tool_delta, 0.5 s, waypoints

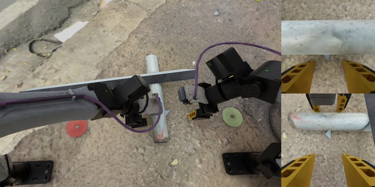R 179 474 155, -50 86 -5, -9 1 100, 59. L 24 536 141, 50 87 3, 8 -1 -100, 60. Camera 547, 2 92 39, 100 -2 0

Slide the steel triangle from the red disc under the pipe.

R500500500500500500501 L483501423499500501499
